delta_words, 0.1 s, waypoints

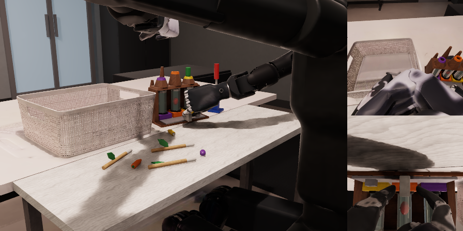R 53 326 1122, -43 62 66, -83 1 -55, 29, tips 7 94 170, 8 145 179, -12 101 122, -23 102 122, -37 101 124. L -63 53 940, -53 53 66, 77 0 63, 41, tips 29 103 164, 31 167 168, 30 111 106, 50 114 101, 65 118 97. Camera 357, 0 28 96, 100 0 0

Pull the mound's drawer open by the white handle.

R left 2 down 2 away 2 tipaway 0 close 29t500504498i501492498 L away 1 tipaway 0 open 4t500501500i500499500
